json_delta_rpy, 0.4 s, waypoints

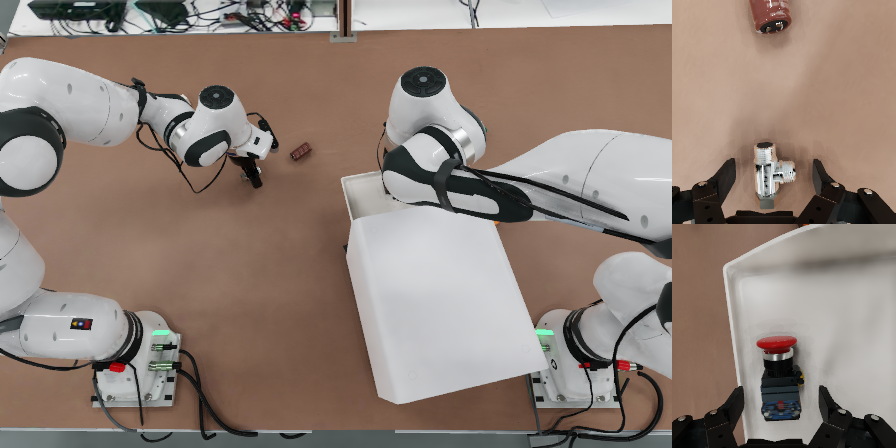R 344 -110 183, 0 1 -100, -99 -14 0, 76. L 457 274 14, 0 0 -100, -89 -45 0, 76. Camera -78 8 1035, 35 2 -94, 0 -100 -2

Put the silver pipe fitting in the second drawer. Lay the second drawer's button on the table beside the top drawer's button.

{"right": {"position": {"x": 0.3, "y": 0.1, "z": 0.1}, "rotation": {"roll": 0.0, "pitch": -0.1, "yaw": 0.0}, "grip": 0.62}, "left": {"position": {"x": -0.5, "y": 1.1, "z": 2.0}, "rotation": {"roll": 0.1, "pitch": -0.1, "yaw": 0.0}, "grip": 0.60}}
